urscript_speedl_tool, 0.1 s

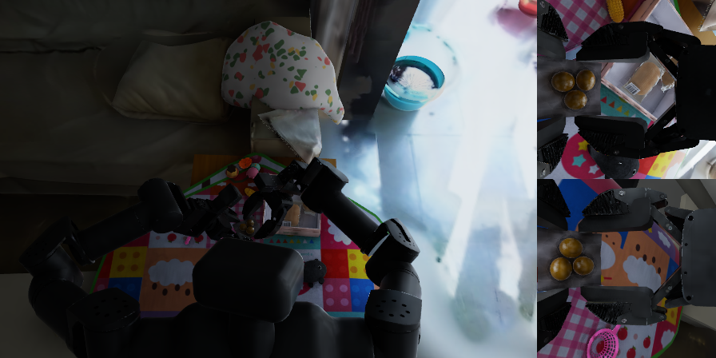R -40 1182 406, -61 65 -45, -46 17 87, 64. L -58 1176 398, 54 83 14, 49 -18 -85, 64. Camera 1307, 1 90 44, 100 -1 0

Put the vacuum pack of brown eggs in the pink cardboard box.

speedl(in_tool([0.000, 0.000, 0.000, 0.00, 0.00, 0.00]), a=5) # right
rq_move(184) # right
speedl(in_tool([0.000, 0.000, 0.000, 0.00, 0.00, 0.00]), a=5) # left
rq_move(165) # left
